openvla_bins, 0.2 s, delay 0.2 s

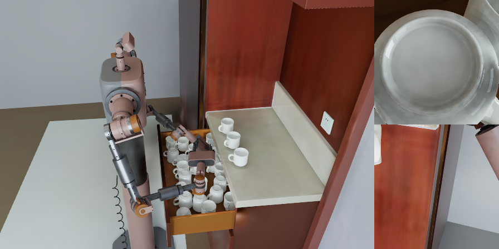R 90 130 1889, 9 -48 87, -99 6 14, 78. L 157 218 2086, 64 67 37, -13 57 -81, 78. Camera 1440, 0 -83 -56

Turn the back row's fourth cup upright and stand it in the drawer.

128 128 128 128 128 128 255 130 131 130 128 128 128 254
